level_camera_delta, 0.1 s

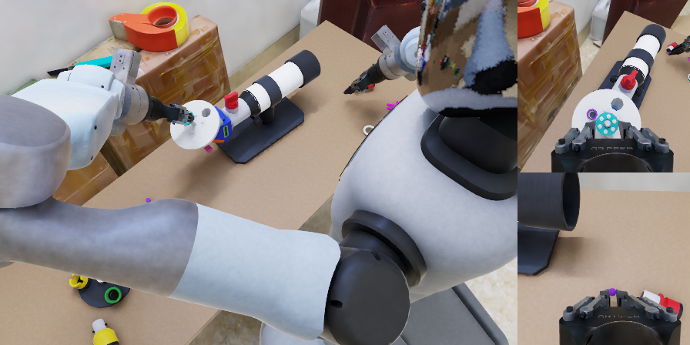R 257 908 818, -37 86 34, 67 0 74, 11. L -165 731 582, 33 80 49, 92 -17 -35, 34. Camera 1415, 0 86 51, 100 0 0

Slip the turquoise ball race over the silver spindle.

R500500500500500500489 L501503501500500500466
